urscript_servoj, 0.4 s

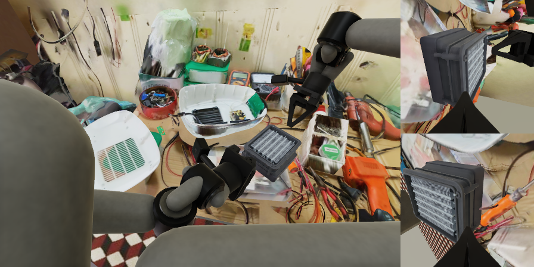R joints -73 42 -68 -78 27 69 -91, 454 -193 123, -42 43 -80, 55 -58 -60, 0. L joints -39 55 -97 -143 114 -41 9, 334 -60 117, 64 -68 -36, 22 -28 93, 0. Torso joints 360. Base. Camera 63 62 500, 69 -1 -73, -2 -100 -1
servoj([-1.2660, 0.7359, -1.1806, -1.3574, 0.4672, 1.1960, -1.5846]) # right
rq_move(255) # right
servoj([-0.6729, 0.9683, -1.6907, -2.4941, 1.9954, -0.7203, 0.1514]) # left
rq_move(255) # left
set_torso([0.360])
set_base([0.000, 0.000, 0.0000])

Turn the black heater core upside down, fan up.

servoj([-1.1903, 0.7244, -1.2065, -1.3454, 0.5905, 1.1616, -1.4193]) # right
servoj([-0.6432, 0.8663, -1.6967, -2.3378, 2.0744, -0.7220, 0.0738]) # left
set_base([0.000, 0.000, -0.0005])
